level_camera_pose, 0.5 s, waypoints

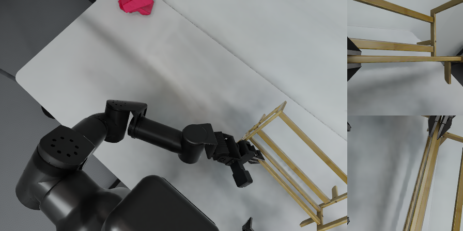R 332 908 -194, 34 60 73, 90 1 -43, 107. L 317 876 36, 82 55 -15, -55 69 -47, 11. Camera 1052, 0 98 22, 100 0 0
R583727201534560573590501457107 L579719259582555485445569453011

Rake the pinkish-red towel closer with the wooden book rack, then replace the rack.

L563715270583556504457568441000
